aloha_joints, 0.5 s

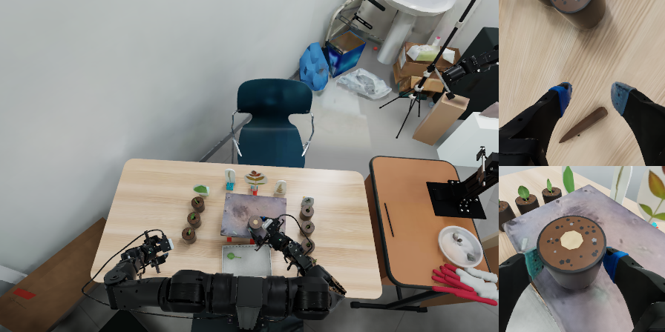R joints 13 29 -47 71 22 16 14, 324 -19 132, 62 73 -29, 76 -65 1, 58. L joints -5 -72 52 63 -10 -21 -22, 224 347 73, 45 -30 -84, -86 -41 -31, 42. Camera -124 15 1309, 52 0 -85, 4 -100 2
[-0.095, -1.262, 0.902, 1.100, -0.177, -0.370, -0.390, 0.46, 0.228, 0.500, -0.823, 1.243, 0.391, 0.275, 0.240, 0.63]

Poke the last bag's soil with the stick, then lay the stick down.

[-0.286, -1.272, 0.971, 1.064, 0.220, -0.538, -0.397, 0.46, 0.226, 0.503, -0.824, 1.257, 0.394, 0.272, 0.214, 0.47]
